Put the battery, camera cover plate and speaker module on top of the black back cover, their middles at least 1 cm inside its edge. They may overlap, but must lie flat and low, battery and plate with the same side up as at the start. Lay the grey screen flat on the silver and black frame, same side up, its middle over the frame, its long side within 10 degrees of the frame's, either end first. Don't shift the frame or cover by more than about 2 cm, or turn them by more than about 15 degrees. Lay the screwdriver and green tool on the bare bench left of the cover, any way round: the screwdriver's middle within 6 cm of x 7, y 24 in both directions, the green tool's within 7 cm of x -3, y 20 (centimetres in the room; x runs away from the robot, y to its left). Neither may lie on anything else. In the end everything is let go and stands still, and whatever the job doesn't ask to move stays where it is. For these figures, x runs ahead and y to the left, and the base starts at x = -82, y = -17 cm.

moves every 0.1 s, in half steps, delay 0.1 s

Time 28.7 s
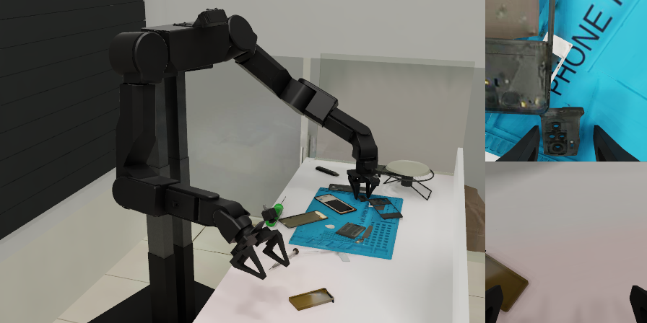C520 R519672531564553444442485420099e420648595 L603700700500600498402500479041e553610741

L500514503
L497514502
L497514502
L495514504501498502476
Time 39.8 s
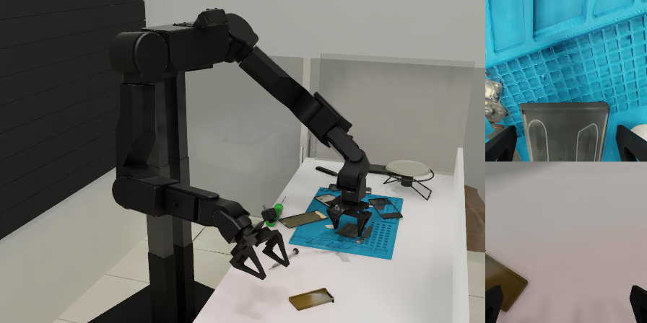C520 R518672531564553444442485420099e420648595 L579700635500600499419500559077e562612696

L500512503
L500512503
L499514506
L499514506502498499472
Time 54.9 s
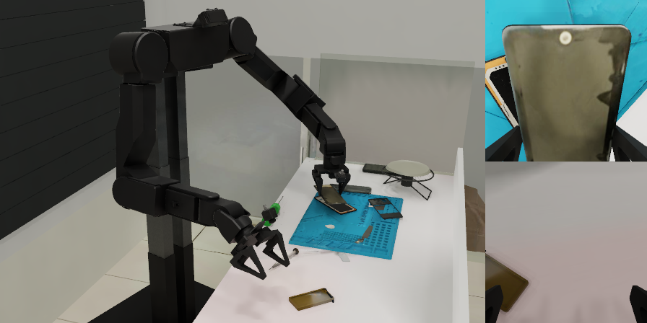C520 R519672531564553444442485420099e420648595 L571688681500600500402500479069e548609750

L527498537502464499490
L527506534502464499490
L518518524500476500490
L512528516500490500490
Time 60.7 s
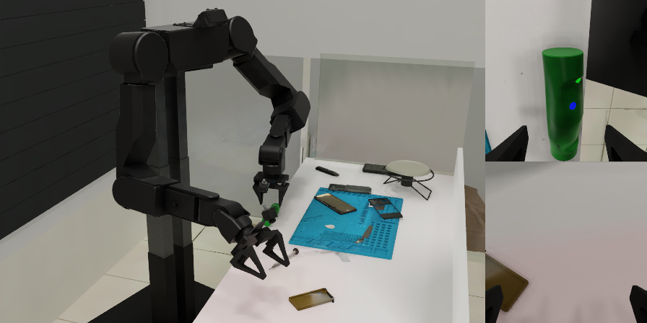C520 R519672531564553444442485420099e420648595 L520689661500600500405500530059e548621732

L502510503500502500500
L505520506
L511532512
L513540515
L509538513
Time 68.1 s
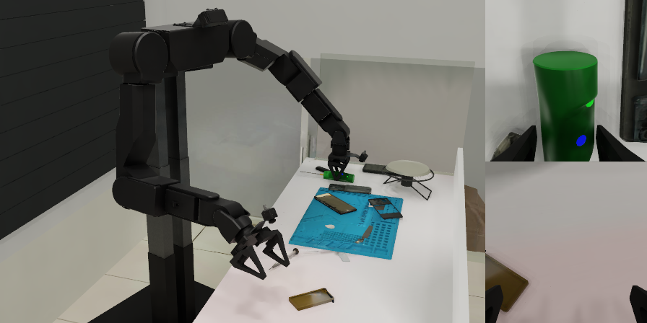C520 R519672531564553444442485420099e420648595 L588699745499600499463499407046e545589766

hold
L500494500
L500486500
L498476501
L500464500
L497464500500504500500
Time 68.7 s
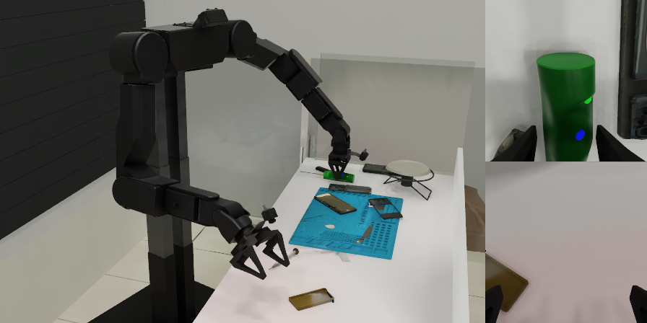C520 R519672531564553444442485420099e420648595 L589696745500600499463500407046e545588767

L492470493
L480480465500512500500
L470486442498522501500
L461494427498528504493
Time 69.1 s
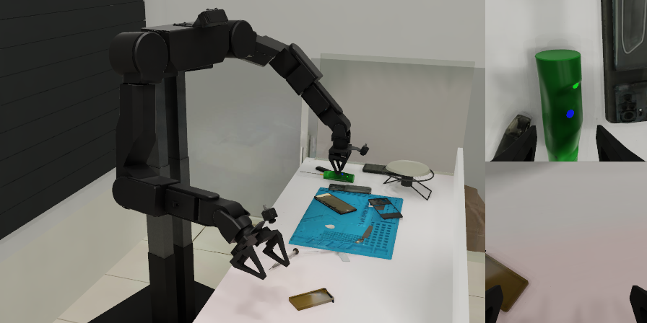C520 R519672531564553444442485420099e420648595 L588691742502600500459501409046e546583768

L464496427500526503493
L466498419497524502495
L464502413494524502500
L457506410494526505500
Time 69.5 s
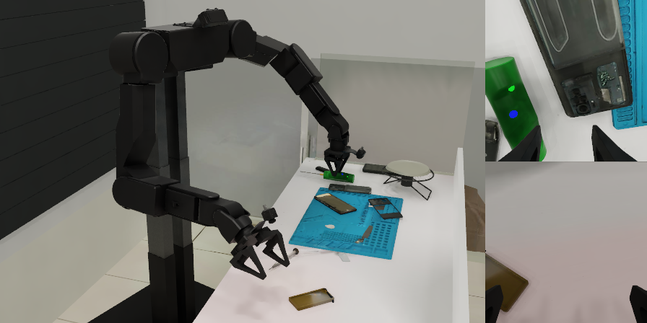C520 R519672531564553444442485420099e420648595 L584689731502600502445503417039e546584767

L455506414495526504500
L462502414494524502500
L459502413495524504500
L459504413495526504500
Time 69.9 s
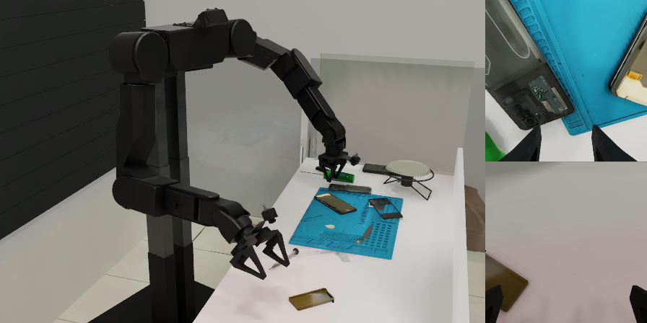C520 R519672531564553444442485420099e420648595 L578690718502600501432502427039e547589764

L458504412495526504500e499544478
L459502416495524504500e499544478
L458502415494522505500
L464498417496524501500
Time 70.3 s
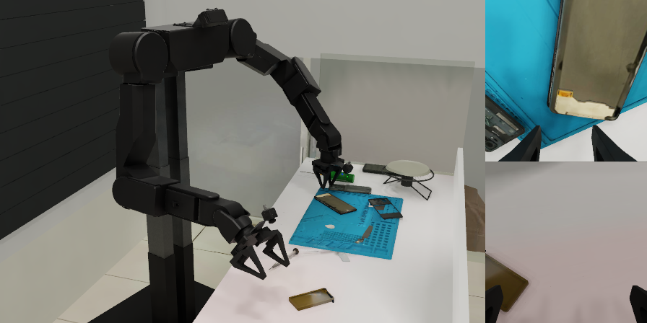C520 R519672531564553444442485420099e420648595 L571691704501600502421501439039e548595760

L466496416496526501500
L457500417496526505500
L460500418495526504500
L463500418496524501500
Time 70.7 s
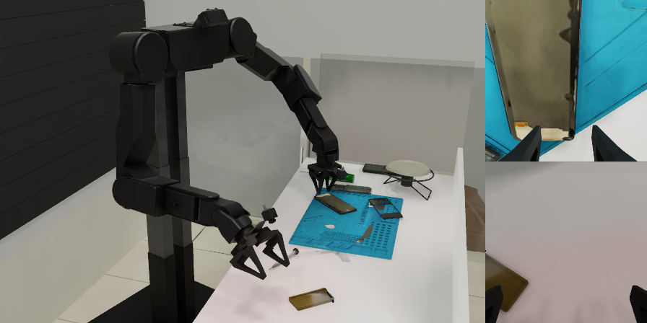C520 R519672531564553444442485420099e420648595 L567691691501600501412501453039e549602754

L461500419497524502500
L460500418495526504500
L464498420497526502500
L464498423498524501500
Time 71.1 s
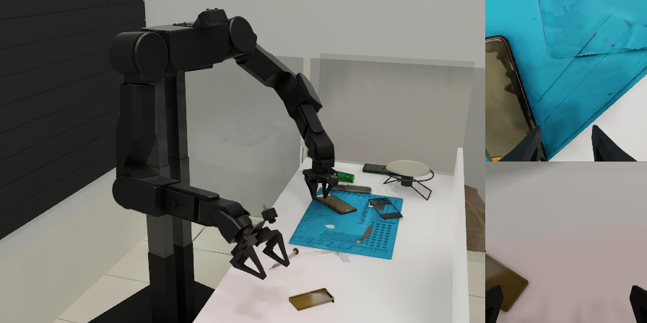C520 R519672531564553444442485420099e420648595 L561691677501600501405501468039e551608746

L462498421497524502500
L461500422497524502500
L466500426498524501500
L466502426498524501500
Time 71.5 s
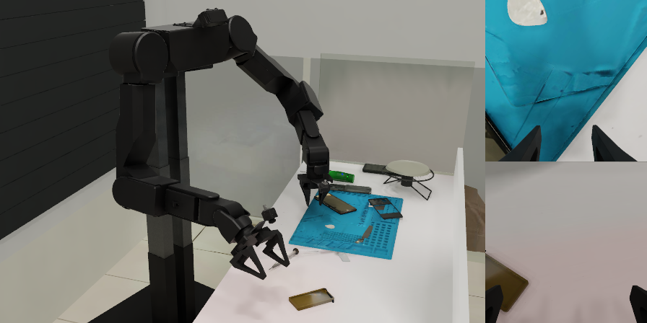C520 R519672531564553444442485420099e420648595 L555690663500600500401500485039e553613737

L469502426498524501500
L472504431501522502500
L476506433502522499500
L473506433500522500500
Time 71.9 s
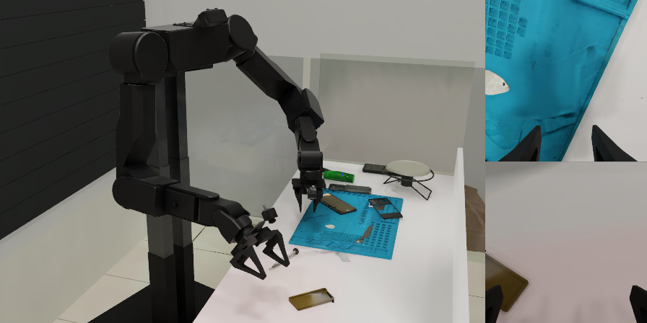C520 R519672531564553444442485420099e420648595 L549689649500600498400500502039e555617725

L471506432501522502500
L475506434503522500500e515500422
L478506432502522499500e516496419
L478504432502522499500
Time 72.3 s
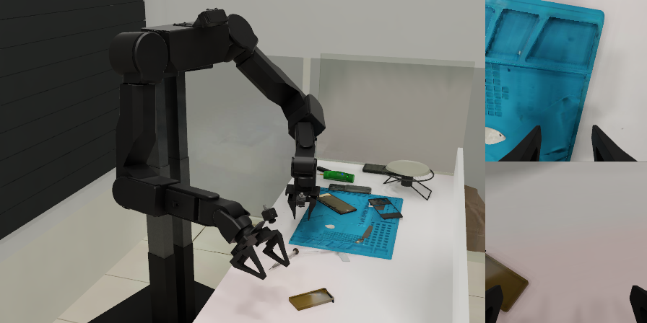C520 R519672531564553444442485420099e420648595 L543690636500600499402500519039e556619712

L472506434500520500500
L469508434502522499500
L475506434503522500500e503490416
L477504430502522499500e502484412
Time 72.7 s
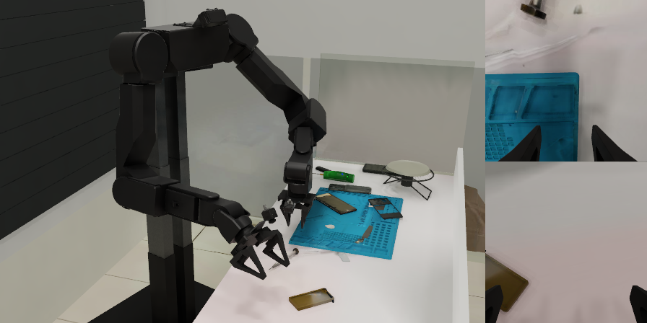C520 R519672531564553444442485420099e420648595 L537690623499600498406500535039e557619697

L481502433502522499500
L475506434502522499500
L475510434502520499500
L476506433502520499500
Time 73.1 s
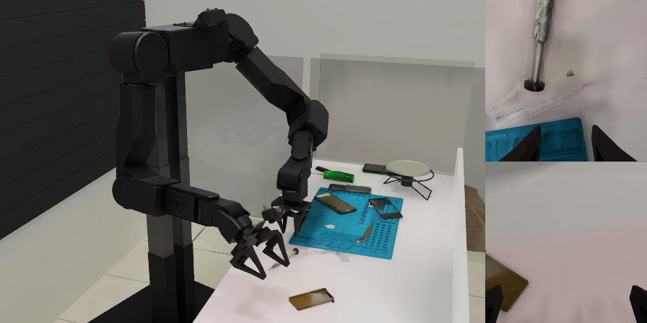C520 R519672531564553444442485420099e420648595 L532690610499600498414500550039e556616682

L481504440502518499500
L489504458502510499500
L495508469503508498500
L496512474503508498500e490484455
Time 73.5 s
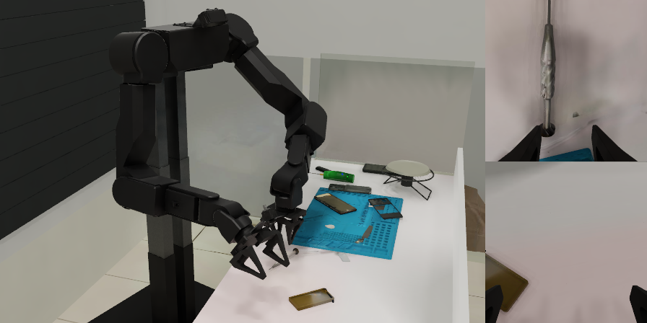C520 R519672531564553444442485420099e420648595 L527690600498600498420500560039e553614669

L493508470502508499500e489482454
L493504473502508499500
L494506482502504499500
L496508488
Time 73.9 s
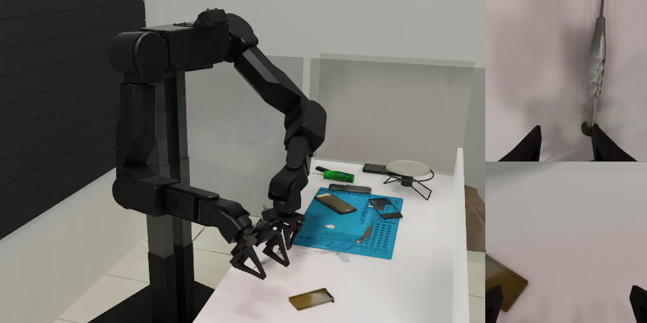C520 R519672531564553444442485420099e420648595 L526691595499600498424501565039e552612663

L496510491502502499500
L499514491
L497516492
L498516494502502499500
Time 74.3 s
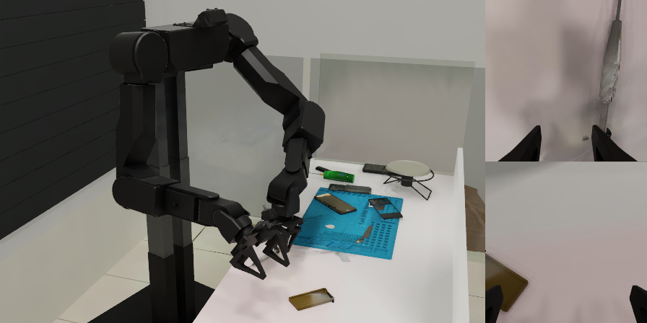C520 R519672531564553444442485420099e420648595 L525692593499600499425500566039e550612661

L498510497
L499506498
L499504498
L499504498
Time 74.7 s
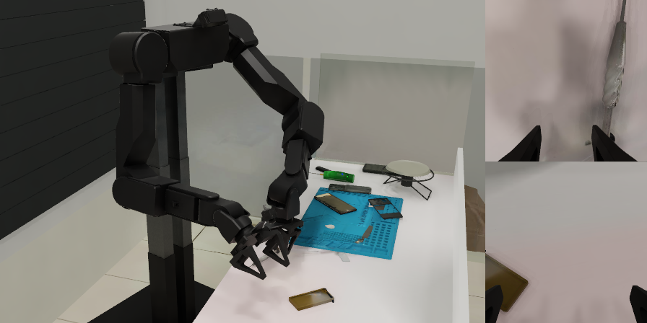C520 R519672531564553444442485420099e420648595 L525694593499600499425500566039e549612660

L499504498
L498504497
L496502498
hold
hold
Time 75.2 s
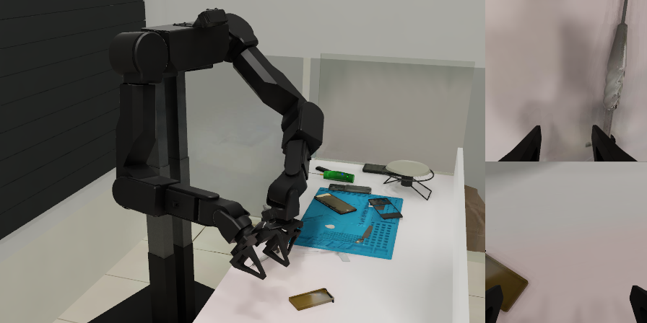C520 R519672531564553444442485420099e420648595 L525694593499600499425500566039e549612659

hold
L488502501
L480502503
L460498502
L445502506
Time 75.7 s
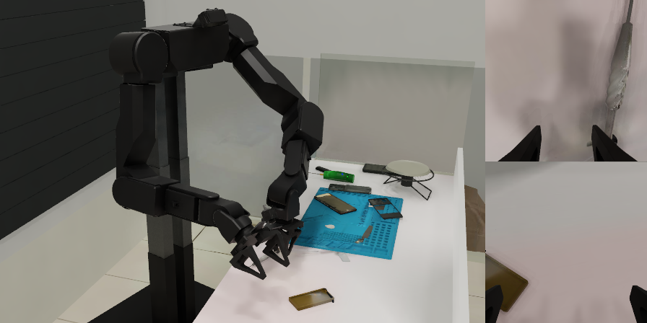C520 R519672531564553444442485420099e420648595 L525694593501600500424501565039e549613659

L429502505499506506500
L431502503499506506500
L450506502498504504500
L461510504
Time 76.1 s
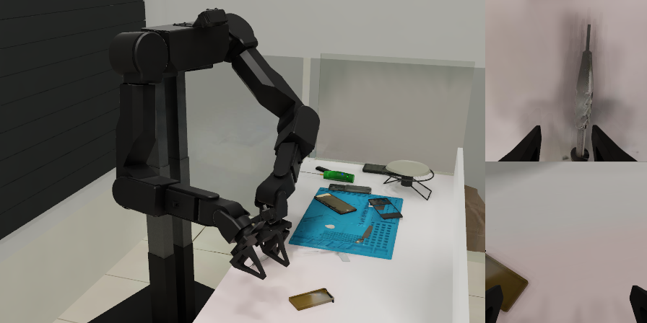C520 R519672531564553444442485420099e420648595 L517695594500600500424500565039e546616659

L474518504
L481522501
L486524501
L495528504
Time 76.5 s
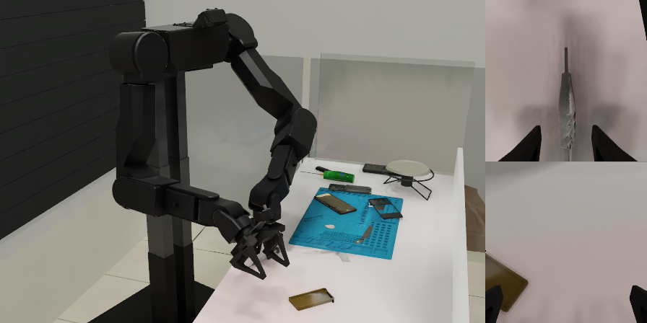C520 R519672531564553444442485420099e420648595 L513697593499600499426500567039e544617658

L499528508
L499524508
L496516505
L495514504
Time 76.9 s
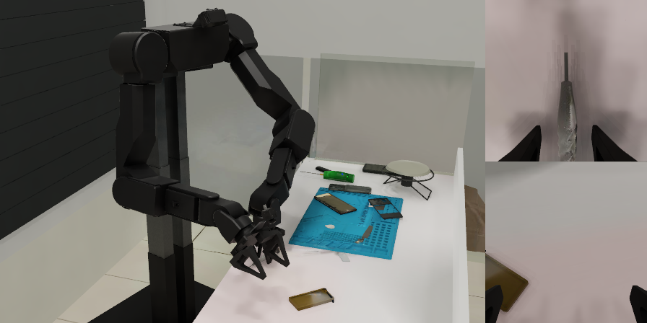C520 R519672531564553444442485420099e420648595 L513701593499600499426500567039e543618657

L495514506501500502461
L495514506501500502461
L500514510503498500475
L501510512503498500487
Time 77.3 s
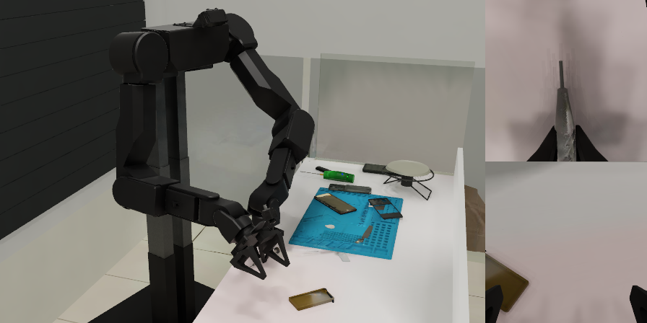C520 R519672532564553444442485420099e420648595 L512701592499600498426500568013e542618657

L501508512503498500487
L499508513503498500487
L499490513
L498474511
L500438510
L504410512
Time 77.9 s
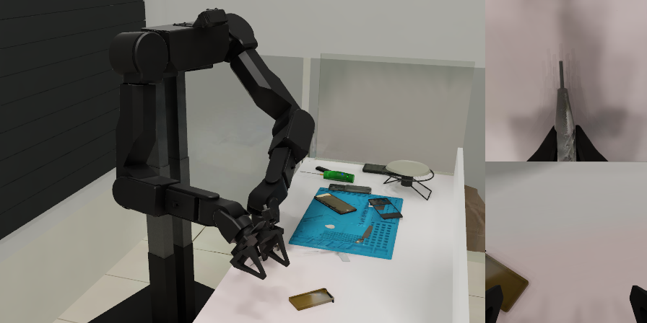C520 R519672531564553444442485420099e420648595 L512698594501600502426499567013e543618658

L526424528494496502490
L539456546494492502490
L538482566500490503490
L536492570500490503490
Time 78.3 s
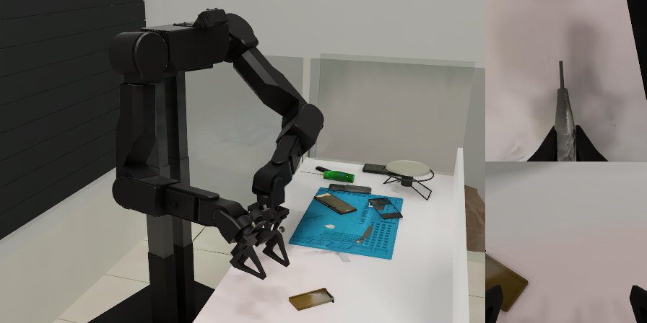C520 R519672531564553444442485420099e420648595 L518687600501600501423501564013e551615666

L527494567498492504490e541484567
L527496567498492504490e540480562
L536496573500494500490
L541492569498492501490
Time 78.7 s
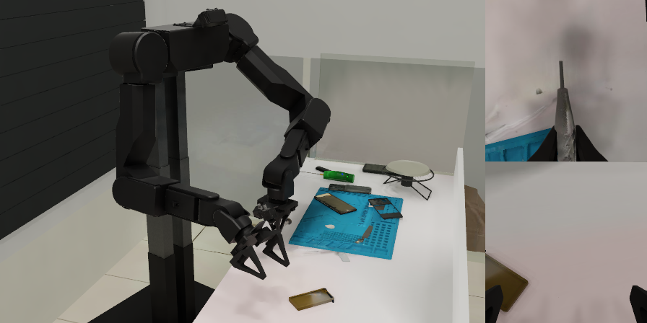C520 R519672531564553444442485420099e420648595 L524687612500600501419500559013e558613678

L535494568498492501490
L535494568498490501490
L529494568498490504490e525478568
L531496569500490503490e524476567
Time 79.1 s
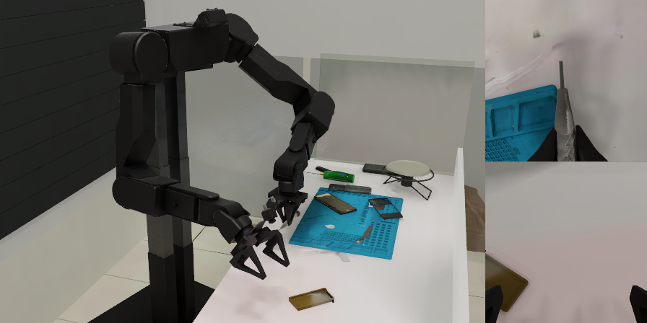C520 R519672531564553444442485420099e420648595 L532687624500600500415500553013e562611691

L536494573501492502490
L538492569498492501490
L535492568500490500490
L533494570501490502490
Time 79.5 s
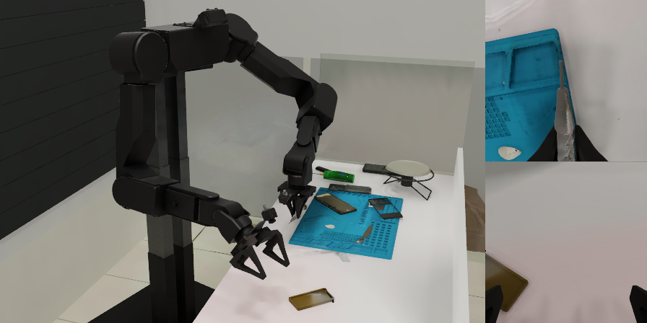C520 R519672531564553444442485420099e420648595 L540687637501600500412501547013e566606703

L529496570500490503490
L532496571500490503490
L533496572500490503490
L533494570498490501490
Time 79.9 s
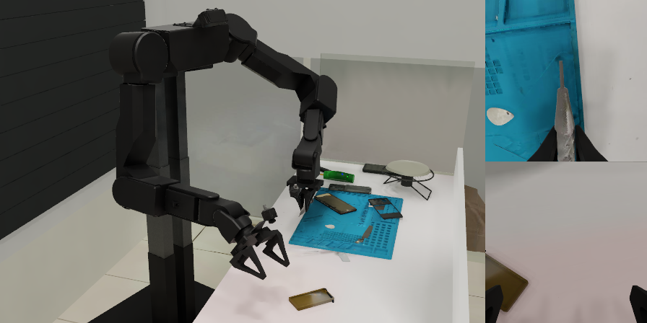C520 R519672531564553444442485420099e420648595 L547687649501600500409500542013e567602715

L532494568500490500490
L532494571501490502490
L532494568500488503490
L535494568500488500490
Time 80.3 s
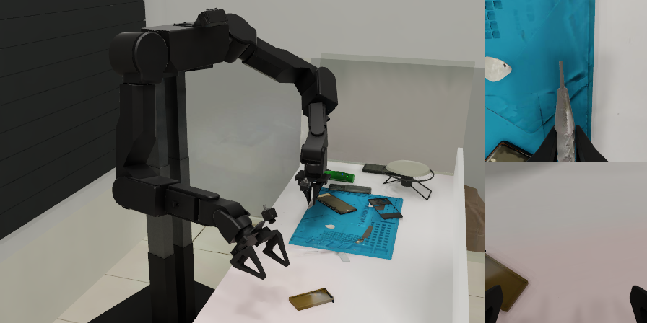C520 R519672531564553444442485420099e420648595 L554687661500600500407500536013e567597726

L536496573501488502490e487478564
L536496573501488502490e484478563
L540498572500486500490
L545498576502488499490
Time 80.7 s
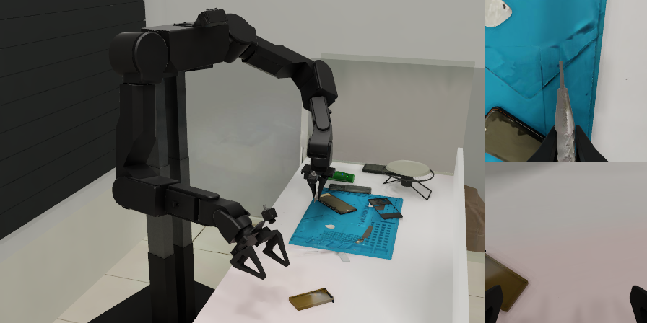C520 R519672531564553444442485420099e420648595 L559686672498600498405499531013e565593736

L550500580503486498490
L548500579503484498490
L546500580503486498490
L548498579503486498490
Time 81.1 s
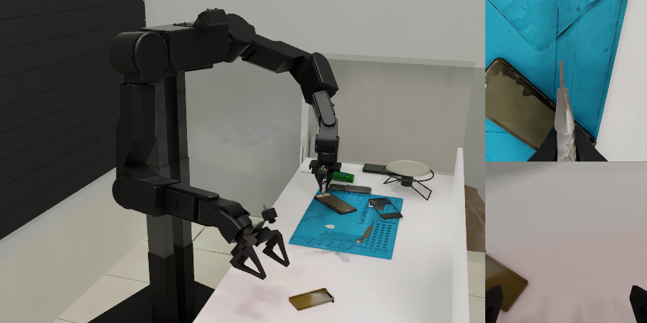C520 R519672531564553444442485420099e420648595 L567686684498600498403499524013e564587743

L548498579503486498490
L549498581503486498490
L548498583504484499490
L550498582504484499490
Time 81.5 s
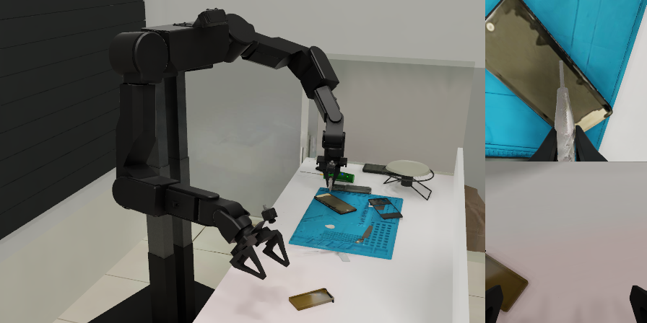C520 R519672531564553444442485420099e420648595 L574686696498600498402498518013e562583749

L550498582505486496490
L550498582503486498490
L547496582503486498490
L551496587505484496490e484488526
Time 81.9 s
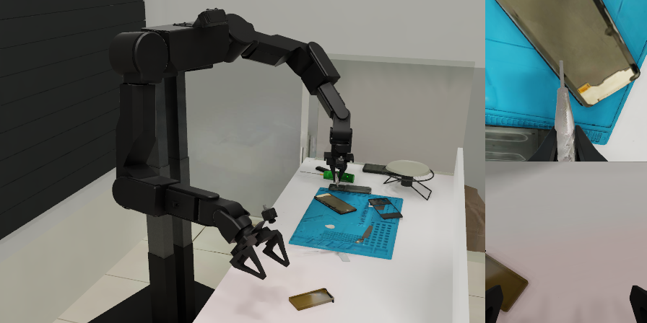C520 R519672531564553444442485420099e420648595 L581687707497600497401498512013e561579752

L549494588505484496490e484490526
L548496583503484498490
L550494585503486498490
L552492586504484495490
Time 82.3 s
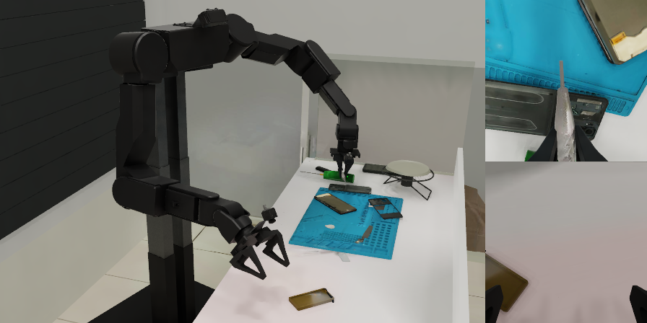C520 R519672531564553444442485420099e420648595 L589687719497600497400497505013e559578755

L552490586504484495490
L551490587505486496490
L554490587505484496490
L555490579504484495490
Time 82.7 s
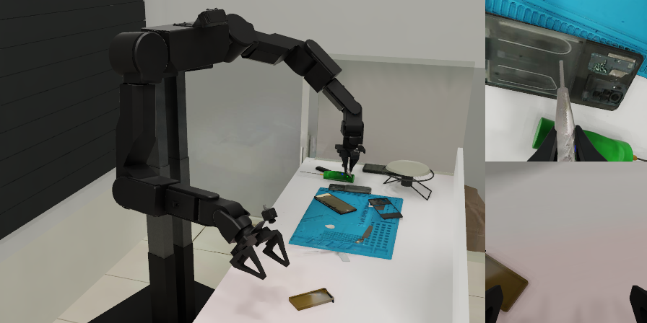C520 R519672531564553444442485420099e420648595 L596687733497600498400497498013e559578755

L554492577504486495490
L551498570502486496490
L549502561500486497490
L534522547502490496490
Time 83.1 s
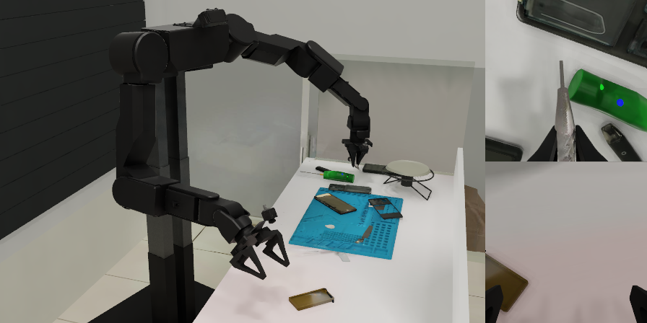C520 R519672531564553444442485420099e420648595 L605687746499600498401498490013e560580752

L524534532502492496490
L510540520
L507534517
L509524519504494499490
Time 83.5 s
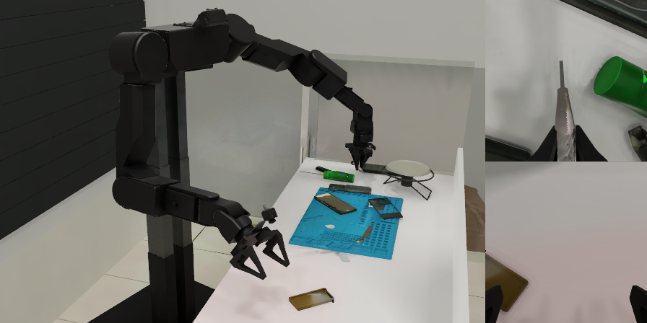C520 R519672531564553444442485420099e420648595 L609693750500600497401500488013e563586745

L505512521504494499490
L503510515
L500512510
L499516506
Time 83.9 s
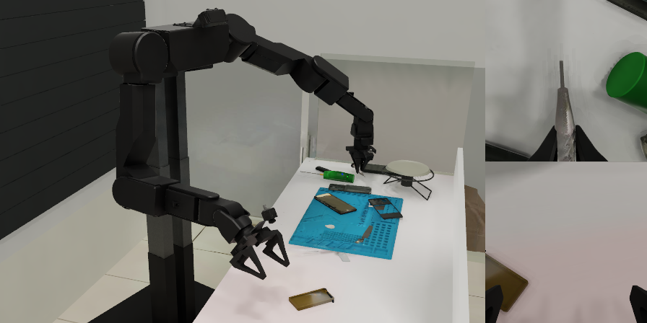C520 R519672531564553444442485420099e420648595 L610696752500600498401500485013e564591739

L498518504
L498518507
L497514510
L498508511
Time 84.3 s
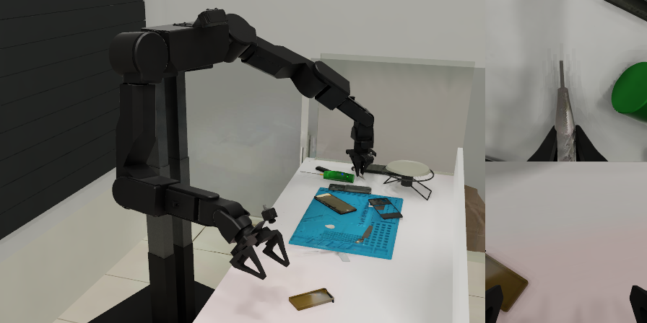C520 R519672531564553444442485420099e420648595 L610699751500600498401500486013e565594735

L497502512
L498502511
L498500507
L498502507e496502508
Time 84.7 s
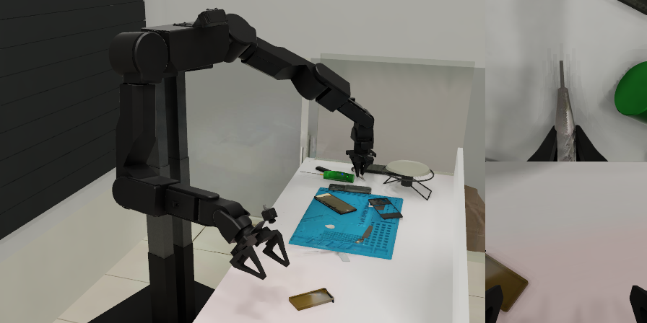C520 R519672531564553444442485420099e420648595 L610700752500600498401500485013e565596733

L497502502
L499502491494496499490
hold
hold
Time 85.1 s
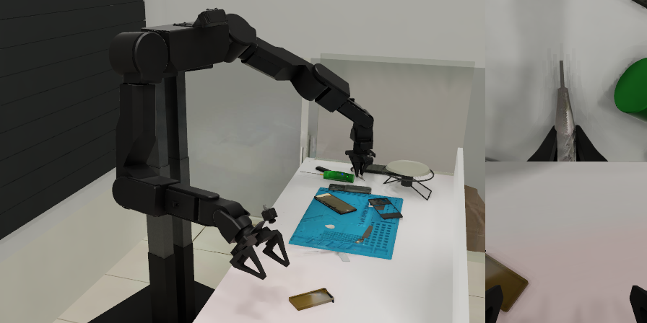C520 R519672531564553444442485420099e420648595 L610700753500600499401500485013e565596734

L501498504
hold
hold
hold
